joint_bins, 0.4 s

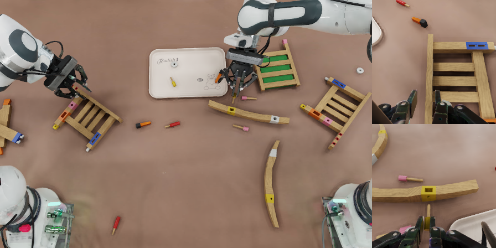R joints 0 53 33 -90 4 104 -137, 415 -161 34, -69 18 -70, 24 97 2, 11. L joints 14 9 -20 -143 -38 135 154, 398 395 82, -22 -46 -86, -80 59 -11, 27. Camera -82 7 1034, 35 2 -94, -1 -100 -2

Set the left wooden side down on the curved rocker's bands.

128 128 128 128 128 128 128 0 127 135 124 126 124 138 130 82
